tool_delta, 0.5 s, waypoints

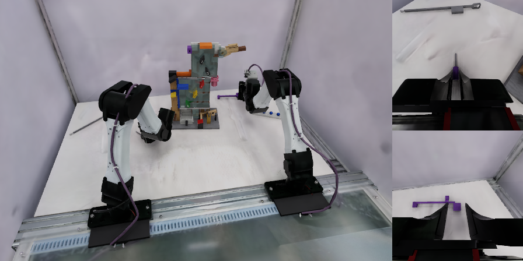R 271 666 1147, 3 10 99, 100 -3 -3, 46. L -239 708 832, -67 36 65, 70 0 72, 15. Camera 727, 0 63 77, 100 0 0

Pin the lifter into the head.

R465499513500502500501 L500500500500500500485
